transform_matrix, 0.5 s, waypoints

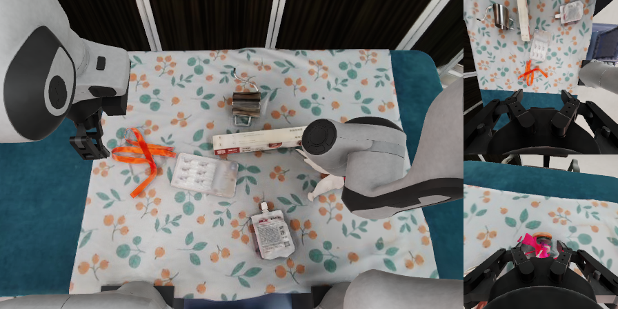R 348 -302 26, 9 -54 -84, -99 -16 0, 70. L 325 260 304, -2 0 -100, -100 -4 2, 85. Camera 73 40 827, 37 -1 -93, 0 -100 2
right matrix: 0.130 -0.987 0.089 0.348 -0.829 -0.158 -0.536 -0.302 0.544 -0.004 -0.839 0.026; gripper: 0.070
left matrix: 0.045 -0.999 -0.018 0.325 -0.999 -0.045 -0.003 0.260 0.002 0.018 -1.000 0.304; gripper: 0.085

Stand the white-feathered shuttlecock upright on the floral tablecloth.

right matrix: 0.126 -0.989 0.082 0.349 -0.823 -0.150 -0.548 -0.307 0.554 0.001 -0.833 0.027
